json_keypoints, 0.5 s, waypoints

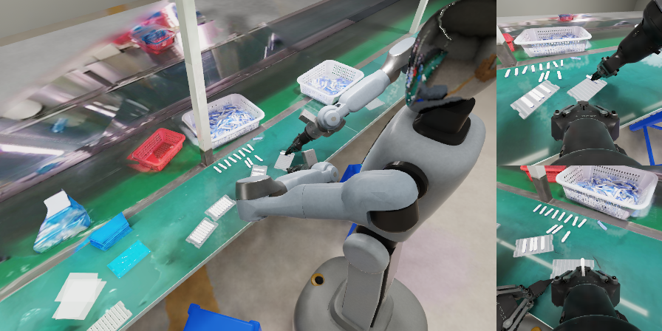R 493 -198 25, 51 15 -85, 29 -96 0, 8. L 441 -128 11, 68 -36 -64, -47 -88 -1, 0. Camera -13 731 1016, 43 -55 -72, -79 -61 0
{"right": {"points": [432.3, -216.6, 126.5, 489.5, -185.3, 24.9, 497.4, -211.7, 24.9]}, "left": {"points": [359.1, -85.1, 87.8, 436.0, -137.1, 11.1, 445.5, -119.5, 11.2]}}

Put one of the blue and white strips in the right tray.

{"right": {"points": [426.7, -219.0, 120.7, 484.7, -191.0, 19.0, 490.3, -210.2, 18.8]}, "left": {"points": [358.2, -84.2, 86.4, 434.8, -136.1, 9.3, 444.2, -118.5, 9.3]}}
